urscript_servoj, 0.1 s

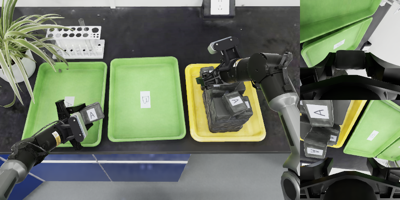R joints 10 97 -90 16 59 -20, 411 -173 253, 45 31 -83, -45 89 9, 80. L joints 9 77 -26 81 -33 -1, 320 229 146, 73 -44 -53, 67 28 69, 53. Camera -25 6 896, 48 1 -88, 2 -100 -1
servoj([0.1811, 1.6914, -1.5625, 0.2810, 1.0306, -0.3478]) # right
rq_move(17) # right
servoj([0.1588, 1.3488, -0.4554, 1.4133, -0.5842, -0.0181]) # left
rq_move(98) # left

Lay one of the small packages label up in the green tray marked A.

servoj([0.1386, 1.6857, -1.5523, 0.1578, 0.9786, -0.2238]) # right
rq_move(16) # right
servoj([0.2002, 1.3893, -0.4671, 1.3938, -0.5655, -0.1207]) # left
rq_move(218) # left
